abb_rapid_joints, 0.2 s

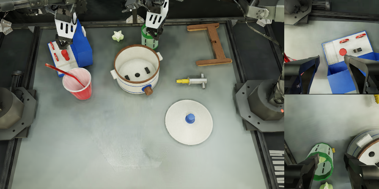R joints -35 24 -13 -2 79 -14, 268 -90 120, 0 -2 -100, -95 32 -1, 47. L joints 33 8 8 14 102 -150, 205 253 156, -8 50 -86, 99 11 -4, 45. Camera -317 -14 778, 44 -1 -90, -3 -100 0
T_ROB_R: MoveAbsJ [-34.8,24.3,-13.0,-1.9,79.4,-14.4], vmax, fine, tool0;
T_ROB_R: g_MoveTo 47.2;
T_ROB_L: MoveAbsJ [33.2,8.3,8.5,14.1,101.6,-150.2], vmax, fine, tool0;
T_ROB_L: g_MoveTo 45.0;

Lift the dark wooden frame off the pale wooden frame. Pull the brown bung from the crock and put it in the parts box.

T_ROB_R: MoveAbsJ [-36.3,18.5,-6.4,-2.9,76.9,-9.4], vmax, fine, tool0;
T_ROB_R: g_MoveTo 49.5;
T_ROB_L: MoveAbsJ [28.5,10.0,6.3,15.0,102.3,-148.0], vmax, fine, tool0;
T_ROB_L: g_MoveTo 44.4;
